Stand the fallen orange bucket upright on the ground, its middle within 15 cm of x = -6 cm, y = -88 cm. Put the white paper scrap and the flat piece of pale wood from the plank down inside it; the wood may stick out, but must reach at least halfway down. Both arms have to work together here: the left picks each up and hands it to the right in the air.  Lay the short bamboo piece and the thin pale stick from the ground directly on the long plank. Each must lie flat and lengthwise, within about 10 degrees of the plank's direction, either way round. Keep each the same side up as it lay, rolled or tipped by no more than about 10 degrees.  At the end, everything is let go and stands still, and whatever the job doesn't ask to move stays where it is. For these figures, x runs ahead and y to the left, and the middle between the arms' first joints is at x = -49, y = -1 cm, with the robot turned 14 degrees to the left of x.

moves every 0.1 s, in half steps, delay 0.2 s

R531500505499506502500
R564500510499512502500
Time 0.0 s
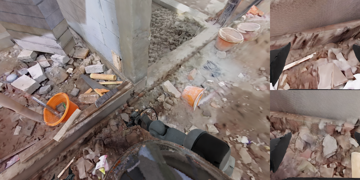C558 R482740342434557550562503578093e608685253 L383742252463559572589499546093e475679134

R603504516498518503500
R624502521498522506500
R638504523499524504500e554432447
R639504521499524504500e546434452
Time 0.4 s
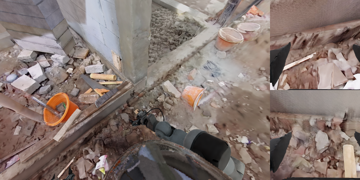C558 R500740345438555556571507571093e614678246 L383742252463559572589499546093e475679134

R640504522498522503500
R642506521498524503500
R643506522498524503500
R642508521498524503500
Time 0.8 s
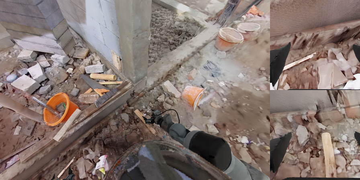C558 R528739350446553566581511558093e622666236 L383742252463559572589499546093e475679134

R644506525498524503500
R643506522498524503500e518454481
R646506521498526503500e519456487
R643508519496524502500
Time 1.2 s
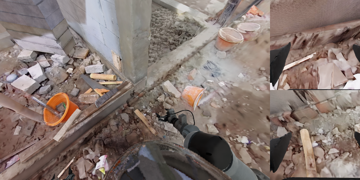C558 R556740354456551574589516542093e624657229 L383742252463559572589499546093e475679134

R642506521498524503500
R643504522498524503500
R644506520498524503500e512478501
R644506520498524503500e513482506
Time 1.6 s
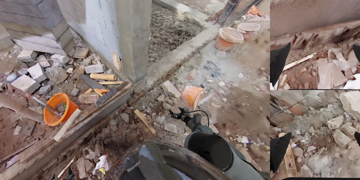C558 R583740359467551579594520526093e627651226 L383742252463559572589499546093e475679134

R643506519498524503500
R643504522498524503500
R643504522498524503500
R645504523498524503500
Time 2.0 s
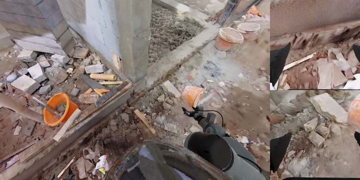C558 R612741363479552583597524509093e628649227 L383742252463559572589499546093e475679134

R643504522498524503500
R643502522499524504500
R635514531499524504500
R631528536498522503500
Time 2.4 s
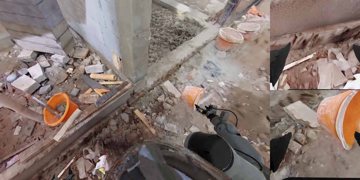C558 R640741367491552585596528493093e629652232 L383742252463559572589499546093e475679134

R582556547499514502500
R543580554500508500500
R506576543
R504556529
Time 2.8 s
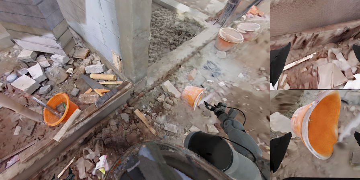C558 R657753378499552585594530483093e629659244 L383742252463559572589499546093e475679134

R504530512
R502512504
hold
hold
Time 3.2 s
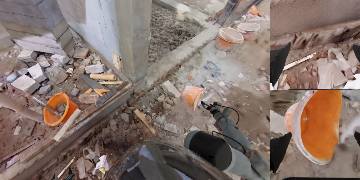C558 R658758381500552585594530482093e627665251 L383742252463559572589499546093e475679134

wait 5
R492516526500498500500
R483532552498496499500
R480538567
R486542566
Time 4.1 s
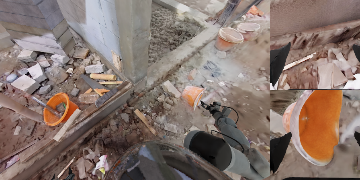C558 R656761386498553585594529484093e626667256 L383742252463559572589499546093e475679134

R493542556498500499500
R499538550
R503536548
R503536548
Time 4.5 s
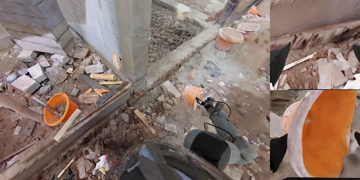C558 R653769399497553585595529485093e622673271 L383742252463559572589499546093e475679134

R485512531500496503460
R468486514499492504460
R452472503498490506460
R438458508500488510475
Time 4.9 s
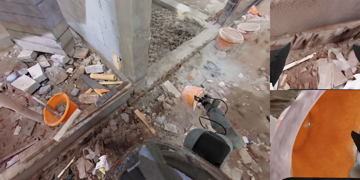C558 R651772405495554584595529487066e619675280 L383742252463559572589499546093e475679134

R433458512502490511477
R442460513503492510485
R440464519502492511483
R444466524501494513489
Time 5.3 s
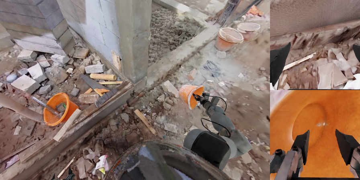C558 R639764407485553584593536493032e622672275 L383742252463559572589499546093e475679134

R447468531502496514486
R449470535501496516491
R453476536499498519479
R462480537500500522482
